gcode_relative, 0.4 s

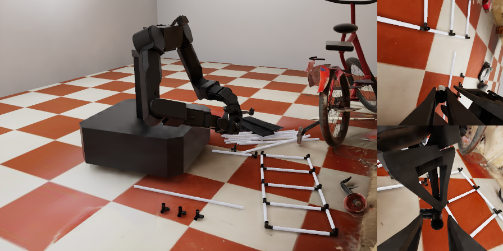R 517 -64 246, 44 75 -48, 90 -38 23, 33. L 531 -33 245, 36 -61 -70, 15 -71 69, 14. Base. Camera 851 -1697 878, -32 88 -34, 94 34 0

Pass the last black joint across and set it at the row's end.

T1 G91 G1 X1.4 Y-1.0 Z-0.1 A-0.2 B0.0 C-0.2 S0.0
T2 G91 G1 X-0.8 Y0.0 Z-0.7 A-0.1 B0.2 C0.1 S0.0
